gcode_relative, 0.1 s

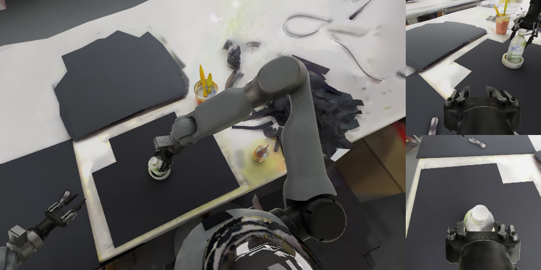R 393 116 101, 4 53 -85, 100 -8 0, 67. L 382 440 134, 50 -64 -59, -79 -62 0, 39. Camera 99 31 1056, 33 -15 -93, -42 -91 0

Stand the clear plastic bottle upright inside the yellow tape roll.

T1 G91 G1 X0.4 Y0.7 Z-0.5 A0.0 B0.0 C0.0 S26.0
T2 G91 G1 X0.0 Y0.0 Z0.0 A0.0 B0.0 C0.0 S39.3
